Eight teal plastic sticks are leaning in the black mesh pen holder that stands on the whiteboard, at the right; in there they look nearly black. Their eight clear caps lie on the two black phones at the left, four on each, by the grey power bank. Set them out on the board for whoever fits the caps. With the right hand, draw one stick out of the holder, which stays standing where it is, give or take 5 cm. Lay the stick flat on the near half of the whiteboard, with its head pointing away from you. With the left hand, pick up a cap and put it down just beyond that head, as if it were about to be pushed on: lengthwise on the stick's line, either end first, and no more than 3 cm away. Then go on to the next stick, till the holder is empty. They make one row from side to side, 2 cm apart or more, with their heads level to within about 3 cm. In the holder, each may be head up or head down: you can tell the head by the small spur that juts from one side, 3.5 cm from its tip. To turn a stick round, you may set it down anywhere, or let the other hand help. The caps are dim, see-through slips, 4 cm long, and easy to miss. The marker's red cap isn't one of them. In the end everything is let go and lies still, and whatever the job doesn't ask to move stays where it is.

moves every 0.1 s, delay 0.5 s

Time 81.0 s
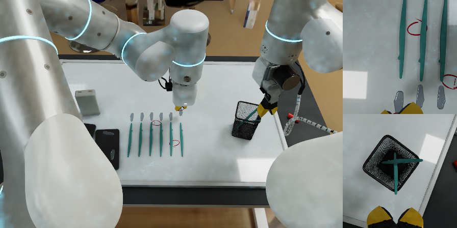C550 R575669395500600500595500532017e631532319 L513699425500600501400500499007e429552375

R500515499 L499512499
R500510499 L499507499
R499505500 L499503500
R499502500
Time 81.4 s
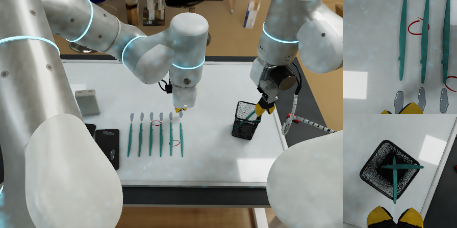C550 R575673398500600500595500532017e631534323 L513702425500600501400500499007e430553376

hold
hold
hold
R499500500500499500483 L499500500500499500517
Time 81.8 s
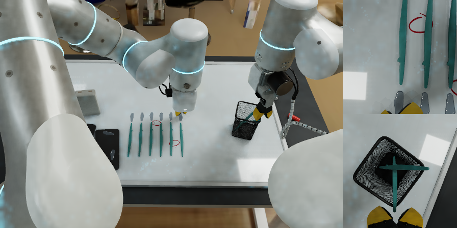C550 R575678399500600500595500532017e632536327 L513705424500600500400500499007e431555377

R499500500500499500483 L500500500500499500517
R500500500500500500494 L500497500500500500513
R500500500500500500494 L500494500
R500497499500500500494 L498483498
R500494498 L496473497
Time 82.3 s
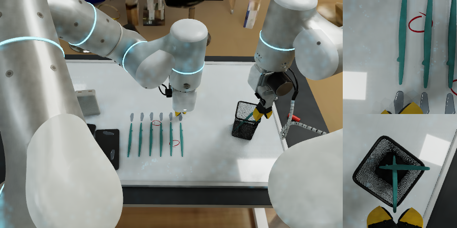C550 R575678398500600500595500533012e632536327 L513706424500600500400500499009e431555377

R503486492 L485471490
R505479488 L475473483
R507469482 L458484470
R508462478 L448492463
